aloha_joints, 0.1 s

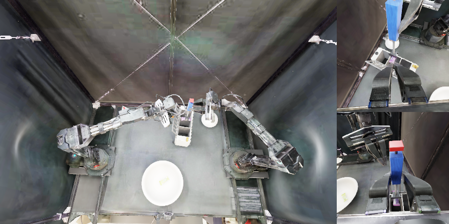R joints -55 -19 24 75 49 -83, 239 -111 375, 12 96 -26, 99 -13 -2, 22. L joints 23 1 -2 3 38 -2, 213 -27 343, 31 -75 -59, -92 -39 0, 0. Camera -166 17 1135, 44 0 -90, 2 -100 1
[0.406, 0.020, -0.043, 0.055, 0.665, -0.038, 0.00, -0.964, -0.337, 0.412, 1.304, 0.857, -1.449, 0.29]

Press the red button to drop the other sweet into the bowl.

[0.404, 0.016, -0.050, 0.047, 0.658, -0.030, 0.00, -0.961, -0.339, 0.410, 1.301, 0.846, -1.446, 0.00]
